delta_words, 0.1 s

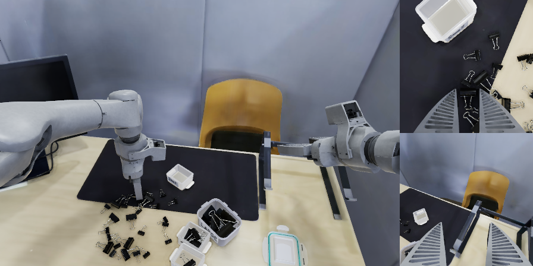R 274 510 552, -26 64 72, 94 0 33, 88. L -175 772 594, -1 100 0, 24 1 -97, 40. Camera 800, 2 65 76, 100 -3 0

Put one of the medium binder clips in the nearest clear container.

R right 0 tipaway 0 open 2 L right 3 down 3 tipright 1 close 1
